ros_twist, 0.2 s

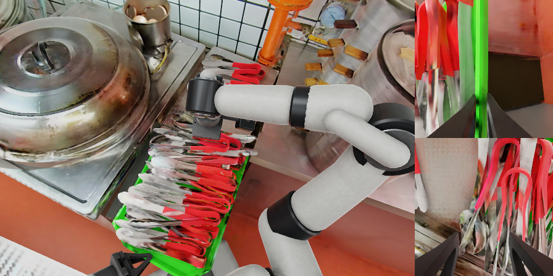R 438 -176 185, 25 -24 -94, -78 52 -35, 51. L 224 101 -9, 8 -89 -44, -30 40 -87, 10. Base. Camera 125 27 764, 42 -27 -87, -44 -90 7

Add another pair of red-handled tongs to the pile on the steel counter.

right_twist: {linear: {x: -0.056, y: 0.025, z: -0.017}, angular: {x: 0.01, y: 0.12, z: 0.02}}
right_gripper: {position: 0.052}
left_twist: {linear: {x: 0.000, y: 0.000, z: 0.000}, angular: {x: 0.00, y: 0.00, z: 0.00}}
left_gripper: {position: 0.000}
cmd_vel: {linear: {x: 0.000, y: 0.000}, angular: {z: 0.00}}
